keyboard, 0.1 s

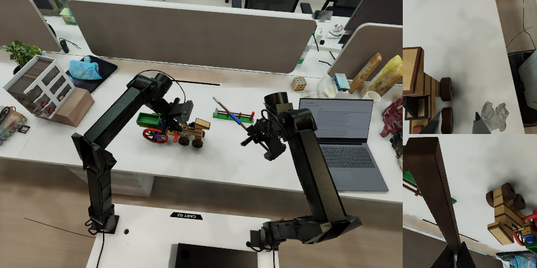R 192 634 397, -22 89 40, -81 7 -59, 7. L -50 684 448, 62 77 -16, -25 0 -97, 28. Camera 888, 2 85 52, 100 -2 0

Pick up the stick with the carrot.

R> a21 f8 s3 k2 q5 l1 x7 L> a6 f14 s10 k1 e1 j2 x1
